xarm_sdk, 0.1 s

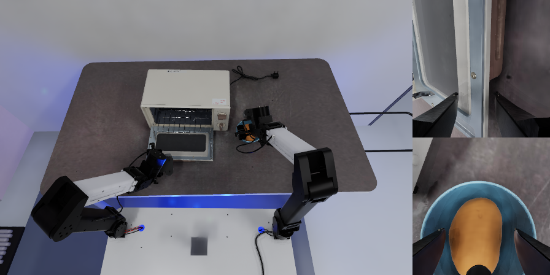R 404 -218 71, 55 11 -83, 20 -98 1, 68. L 287 182 39, 73 0 -69, -69 1 -73, 38. Camera -128 -34 917, 50 1 -86, 1 -100 -1
right.set_servo_cartesian([403.6, -218.1, 70.7, 179.5, -34.1, 11.6])
right.set_gripper_position(663)
left.set_servo_cartesian([287.1, 182.0, 39.3, -133.4, 0.2, -90.5])
left.set_gripper_position(366)

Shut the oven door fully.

right.set_servo_cartesian([402.1, -226.2, 96.2, 182.0, -36.1, 10.1])
right.set_gripper_position(668)
left.set_servo_cartesian([287.0, 182.3, 39.0, -133.4, 0.3, -90.5])
left.set_gripper_position(369)
